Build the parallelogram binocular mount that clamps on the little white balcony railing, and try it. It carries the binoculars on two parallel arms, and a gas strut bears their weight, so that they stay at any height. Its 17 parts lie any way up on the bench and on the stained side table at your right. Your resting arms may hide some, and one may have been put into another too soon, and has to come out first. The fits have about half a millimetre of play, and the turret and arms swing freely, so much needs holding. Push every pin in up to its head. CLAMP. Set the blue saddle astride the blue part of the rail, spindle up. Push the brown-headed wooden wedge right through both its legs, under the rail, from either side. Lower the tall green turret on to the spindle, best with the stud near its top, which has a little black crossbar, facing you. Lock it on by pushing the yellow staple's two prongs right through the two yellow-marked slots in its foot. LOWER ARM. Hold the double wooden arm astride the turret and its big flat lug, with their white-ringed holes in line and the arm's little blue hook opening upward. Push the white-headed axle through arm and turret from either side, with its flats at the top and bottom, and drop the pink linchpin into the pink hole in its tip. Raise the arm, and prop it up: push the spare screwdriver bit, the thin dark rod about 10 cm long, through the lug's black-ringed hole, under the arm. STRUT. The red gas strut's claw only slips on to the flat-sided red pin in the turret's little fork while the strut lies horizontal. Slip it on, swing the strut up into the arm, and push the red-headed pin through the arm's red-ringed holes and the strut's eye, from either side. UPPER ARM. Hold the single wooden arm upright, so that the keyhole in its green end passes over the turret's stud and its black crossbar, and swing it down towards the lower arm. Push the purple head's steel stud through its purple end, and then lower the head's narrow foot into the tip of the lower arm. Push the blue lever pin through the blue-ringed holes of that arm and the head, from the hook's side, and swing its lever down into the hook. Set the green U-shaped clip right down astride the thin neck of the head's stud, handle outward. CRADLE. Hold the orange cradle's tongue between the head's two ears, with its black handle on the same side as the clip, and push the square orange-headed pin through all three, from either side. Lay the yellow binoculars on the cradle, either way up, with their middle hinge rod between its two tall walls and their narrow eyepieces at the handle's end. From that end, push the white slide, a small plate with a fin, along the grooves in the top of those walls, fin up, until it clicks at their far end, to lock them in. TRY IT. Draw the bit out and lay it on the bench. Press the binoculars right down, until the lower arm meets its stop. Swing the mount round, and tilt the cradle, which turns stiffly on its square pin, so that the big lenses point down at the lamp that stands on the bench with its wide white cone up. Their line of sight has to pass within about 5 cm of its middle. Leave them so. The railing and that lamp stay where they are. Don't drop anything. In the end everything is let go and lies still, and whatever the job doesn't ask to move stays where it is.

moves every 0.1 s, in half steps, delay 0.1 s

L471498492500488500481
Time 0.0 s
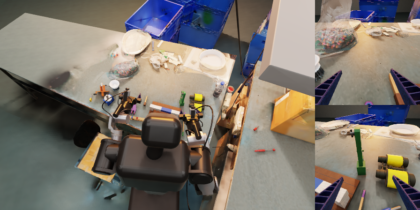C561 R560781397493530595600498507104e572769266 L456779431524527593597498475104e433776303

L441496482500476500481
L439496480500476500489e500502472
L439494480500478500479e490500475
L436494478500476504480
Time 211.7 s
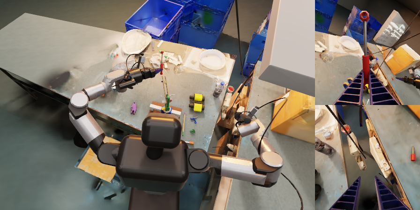C561 R651775375532572561575520437031e618688277 L509713433584516552551442436013e405685350

R541520483494508496500
R553526480492510497500
R562532472490514497500
R541520483492508497500
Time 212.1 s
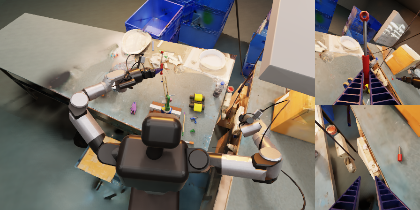C561 R661780370538575554571514431031e618688281 L509713433584516552551442436013e405685350

R541520483494508496500
R555528478492512495500
R560532472490514495500
R541520483494508496500
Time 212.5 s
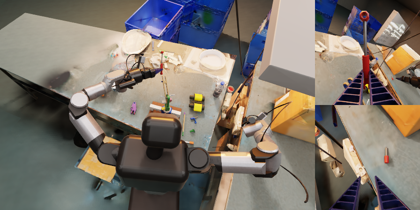C561 R670785366544577547565508425031e619688287 L509713433584516552551442436013e405685350

R535514486494506498500
R533516488494506498500
R533514490496506496500
R525512488496506496500
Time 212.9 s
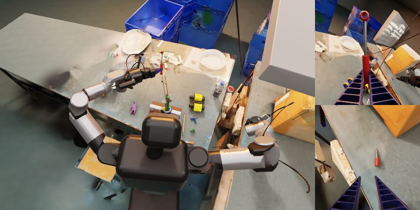C561 R677788363547578541562504421031e619688293 L509713433584516552551442436013e405685350

R521508491
R518506495498502498500
R516506495
R514506497498502498500
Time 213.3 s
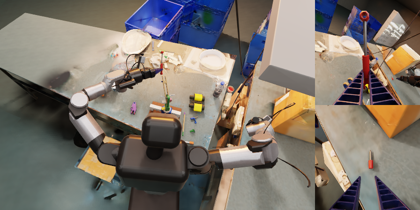C561 R681790361549578538559502420031e618689296 L509713433584516552551442436013e405685350

R514506495
R514506495498502498500
R510504495
R504502500
